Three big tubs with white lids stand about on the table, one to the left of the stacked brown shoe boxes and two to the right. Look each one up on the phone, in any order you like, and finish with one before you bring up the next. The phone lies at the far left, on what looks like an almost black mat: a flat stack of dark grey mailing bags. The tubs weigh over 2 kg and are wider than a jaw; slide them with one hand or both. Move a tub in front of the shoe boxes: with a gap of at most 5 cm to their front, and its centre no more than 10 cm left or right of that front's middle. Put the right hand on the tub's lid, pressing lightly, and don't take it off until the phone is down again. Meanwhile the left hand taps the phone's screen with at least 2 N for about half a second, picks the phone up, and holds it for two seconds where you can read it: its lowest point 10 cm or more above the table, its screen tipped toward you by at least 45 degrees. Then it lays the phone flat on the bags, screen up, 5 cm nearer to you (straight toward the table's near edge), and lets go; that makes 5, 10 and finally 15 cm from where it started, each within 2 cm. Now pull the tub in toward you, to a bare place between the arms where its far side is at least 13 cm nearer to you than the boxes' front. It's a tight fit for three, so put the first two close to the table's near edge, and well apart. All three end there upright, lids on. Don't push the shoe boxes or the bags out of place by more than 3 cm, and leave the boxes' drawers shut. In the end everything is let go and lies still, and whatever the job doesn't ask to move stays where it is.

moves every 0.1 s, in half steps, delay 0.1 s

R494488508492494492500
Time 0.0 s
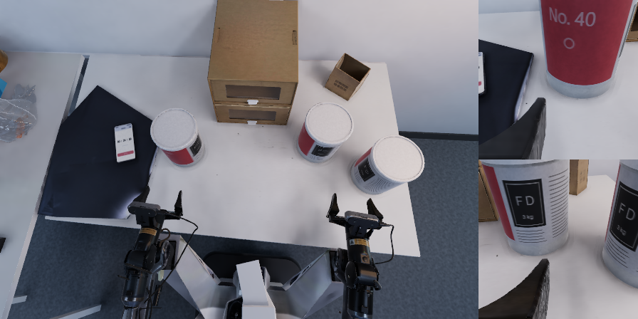C570 R583706295514529595599506484100 L435708301511533594599506487100

R489474517485490485500
R484454535476480473500
R481440551470474466500
R482438567468468462500
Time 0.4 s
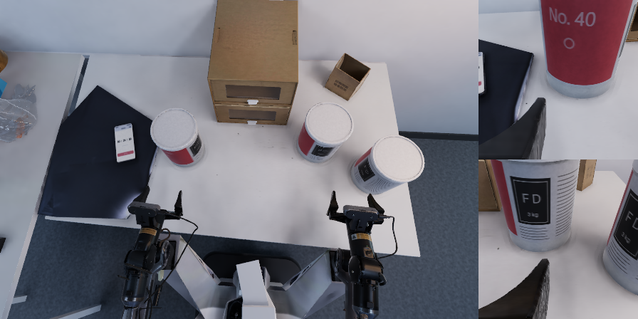C570 R582701298510537592599496490100 L435708301511533594599506487100

R486442575468464460500
R495454578468462460500
R497470556478470473500
R498472560481468475500
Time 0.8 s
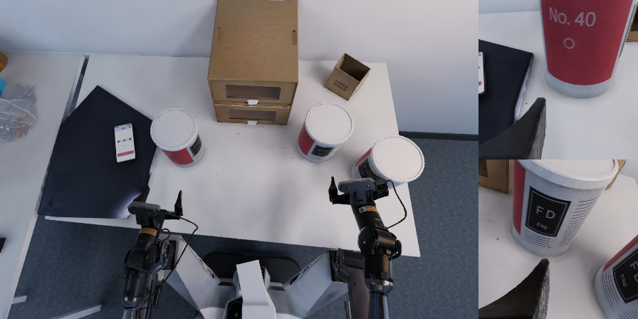C570 R580692310504552586596475511100 L435708301511533594599506487100

R502472570477464475500
R511466584474456471500
R519468587474452471500
R523472587474448473500
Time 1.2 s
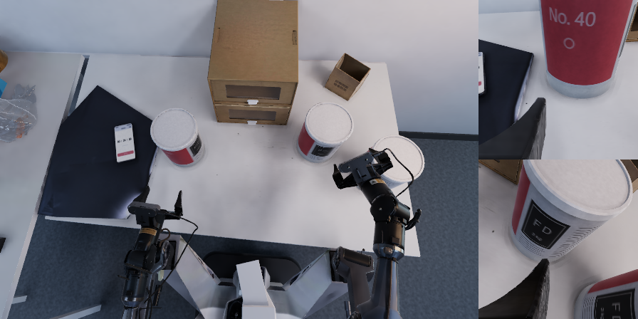C570 R581686322495562578587464534100 L435708301511533594599506487100

R527478585477446475500
R531482582477446477500
R533484578481446477500
R533486578481446479500
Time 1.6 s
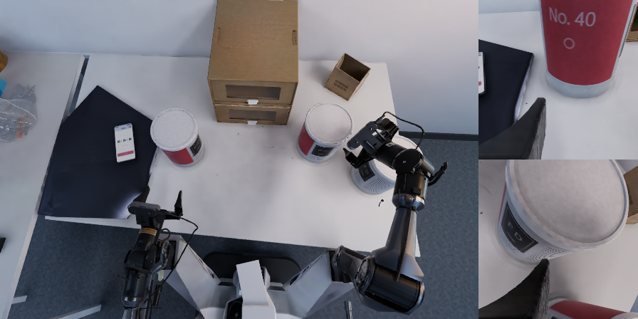C570 R586682338483574565567460562100 L435708300511533594599506487100

R523496547485462485500
R513502519492480492500
R506504500496492496500
R504502498
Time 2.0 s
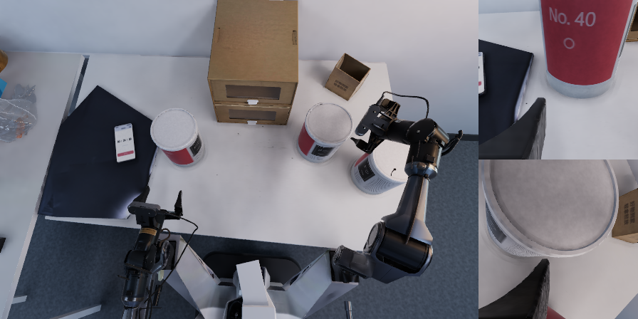C570 R589681346477579557551460576100 L435708300511533594599506487100

R504502498
R504502500
R504502500
hold
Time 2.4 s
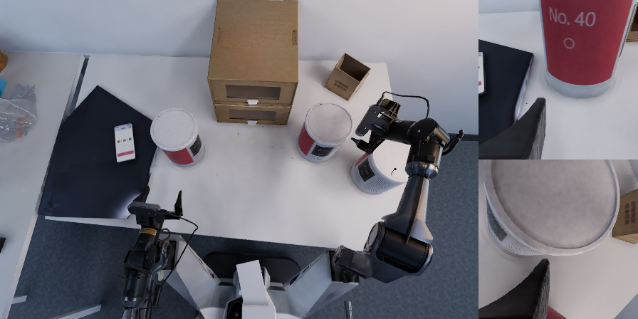C570 R590681346477579556550460577100 L435708300511533594599506487100

hold
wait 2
R503516490490504499500
R509532479482508497500
R503562480474506502500
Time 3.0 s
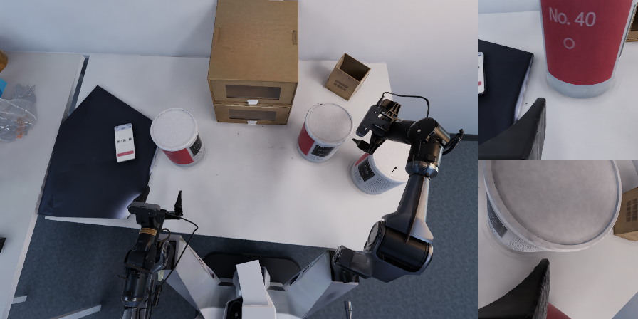C570 R591682345478581555550461577100 L435708300511533594599506487100

R495588484468500508500
R482598499473490514500
R475596510479484517500
R467574516489482517500
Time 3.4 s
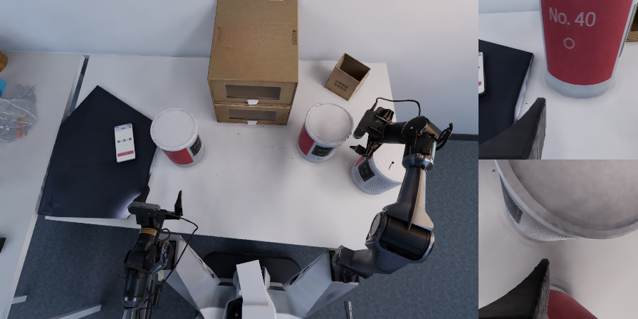C570 R591695344476587542550474583100 L435708300511533594599506487100

R461556518495482516500
R459534516499488512500
R459520514500492508500
R457510513500496506500
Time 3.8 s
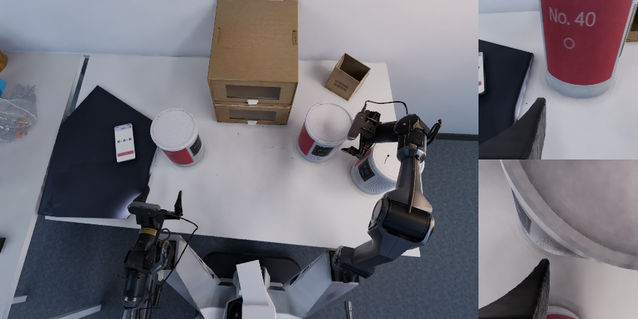C570 R586704346466587535544482588100 L435708300511533594599506487100

R457506513500496506500
R447506511500494508500
R436506510501490512500
R409510511501480514500
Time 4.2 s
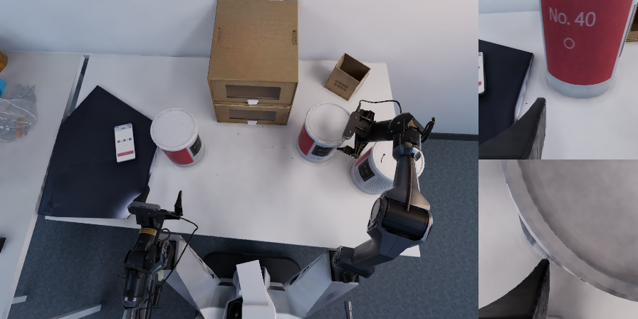C570 R583704347464587535542482589100 L435708300511533594599506487100

R384514511501474518500
R366516506501468520500
R356518496501464522500
R355518487499464520500
